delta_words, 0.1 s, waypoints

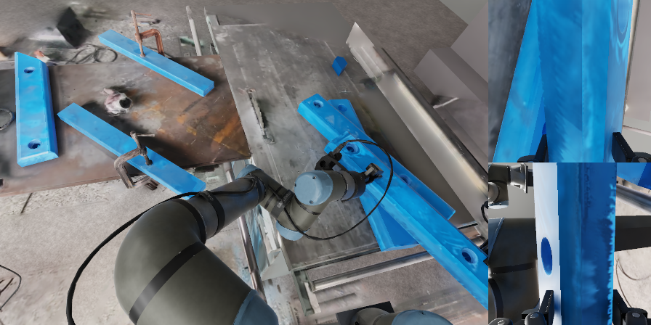R 683 657 157, -72 44 -54, 35 90 26, 52. L 439 658 382, 79 48 38, 39 -87 29, 57. Camera 799, 8 84 54, 100 -9 0

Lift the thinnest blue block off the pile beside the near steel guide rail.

R right 1 down 64 near 8 ccw 1 close 40 L right 2 down 64 near 10 tipaway 0 close 40
